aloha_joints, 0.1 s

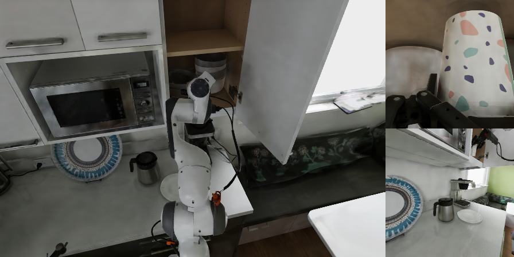R joints -22 -5 9 -79 7 131 -7, 666 -130 636, 82 -12 -56, 14 99 0, 78. Camera -340 73 1254, 75 -14 -64, -19 -98 0
[-0.385, -0.083, 0.159, -1.375, 0.116, 2.279, -0.124, 0.90]

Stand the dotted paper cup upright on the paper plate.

[-0.385, -0.093, 0.158, -1.385, 0.117, 2.276, -0.122, 0.89]
